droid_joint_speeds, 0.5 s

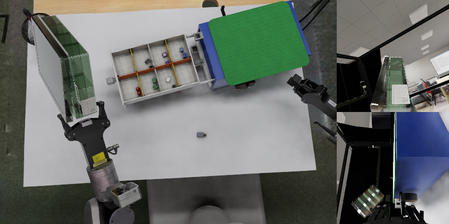R joints -13 47 -23 -83 112 26 39, 388 -188 100, 68 73 -1, 0 -1 -100, 19. L joints 38 2 -7 -106 27 -40 27, 331 315 247, 89 18 42, 35 -86 -36, 43. Camera 204 146 816, 17 -1 -98, -6 -100 0

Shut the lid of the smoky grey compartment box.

[0.00, 0.00, 0.00, 0.00, 0.00, 0.00, 0.00, 0.71, 0.26, -0.10, -0.07, -0.10, 0.88, 0.55, 0.62, 1.00]
